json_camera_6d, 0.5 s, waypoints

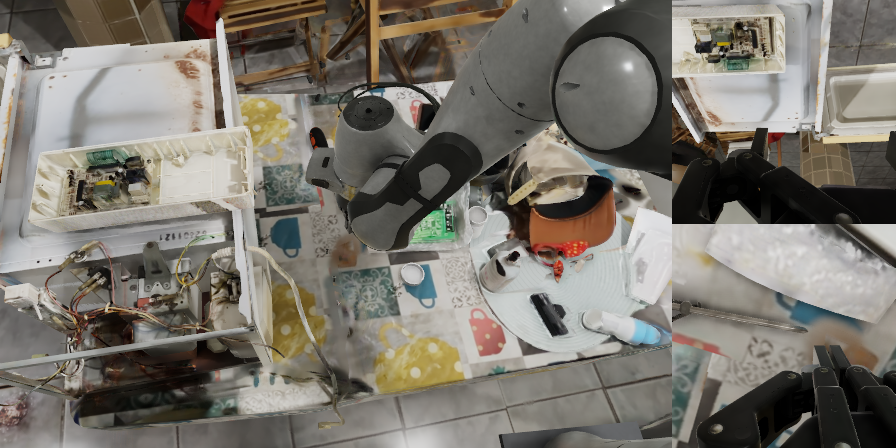R 32 2 950, -3 45 89, 50 78 -38, 7. L -429 -87 386, -6 -4 100, -100 7 -6, 89. Camera 904, 4 -45 -89
{"right": {"position": [0.032, 0.002, 0.950], "rotation": [0.868, -0.428, 0.252, 0.495, 0.781, -0.380], "gripper": 0.007}, "left": {"position": [-0.429, -0.087, 0.386], "rotation": [0.063, 0.997, 0.048, -0.996, 0.066, -0.059], "gripper": 0.089}}

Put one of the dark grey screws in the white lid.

{"right": {"position": [0.123, 0.050, 0.917], "rotation": [0.670, -0.648, 0.361, 0.741, 0.613, -0.274], "gripper": 0.000}, "left": {"position": [-0.429, -0.087, 0.386], "rotation": [0.063, 0.997, 0.048, -0.996, 0.066, -0.059], "gripper": 0.089}}
